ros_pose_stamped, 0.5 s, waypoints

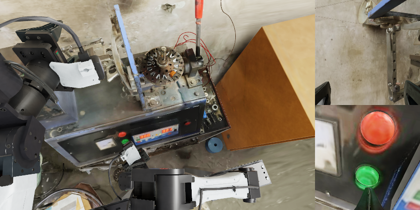R 214 119 180, 81 28 -52, 33 -94 1, 0. L 401 139 666, 85 -38 -36, -39 1 -92, 79. Camera 122 17 1015, 28 -7 -96, -26 -97 0
right_pose: {position: {x: 0.2143, y: 0.1186, z: 0.1797}, orientation: {x: -0.858, y: -0.151, z: -0.485, w: 0.077}}
right_gripper: {position: 0.0000}
left_pose: {position: {x: 0.4013, y: 0.1387, z: 0.6663}, orientation: {x: -0.500, y: 0.656, z: -0.494, w: 0.274}}
left_gripper: {position: 0.0789}

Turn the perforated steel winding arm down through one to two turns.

right_pose: {position: {x: 0.2143, y: 0.1185, z: 0.1796}, orientation: {x: -0.858, y: -0.151, z: -0.485, w: 0.077}}
left_pose: {position: {x: 0.3952, y: 0.1389, z: 0.6412}, orientation: {x: -0.524, y: 0.668, z: -0.470, w: 0.242}}
left_gripper: {position: 0.0798}
